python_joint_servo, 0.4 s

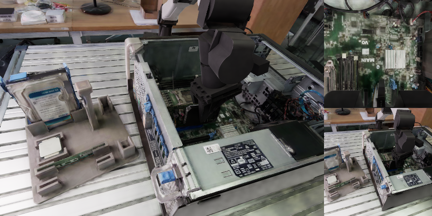R joints 8 144 139 -76 -18 -100, 521 86 66, 9 32 -94, 93 31 19, 13. Camera 816 -47 397, -68 7 -73, -1 99 11
arm.servo_j([0.144, 2.519, 2.419, -1.327, -0.309, -1.750])
arm.gripper.move(0.013)

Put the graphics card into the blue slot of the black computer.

arm.servo_j([0.144, 2.535, 2.439, -1.331, -0.308, -1.751])
arm.gripper.move(0.000)
